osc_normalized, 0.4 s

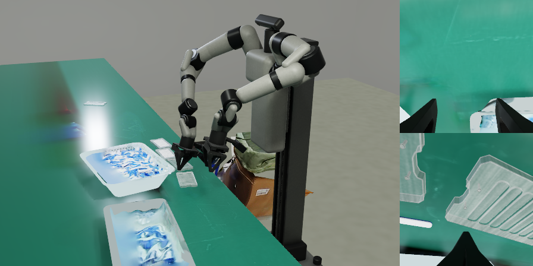R 383 7 37, 32 10 -94, -31 95 -1, 0. L 357 293 160, 26 -1 -97, 7 100 1, 47. Camera 885 1717 839, -31 -89 -34, -95 33 0

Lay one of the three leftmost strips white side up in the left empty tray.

[0.067, -0.094, 0.041, 0.077, -0.113, 0.287, 0.33, 0.000, 0.000, 0.000, 0.000, 0.000, 0.000, -0.06]
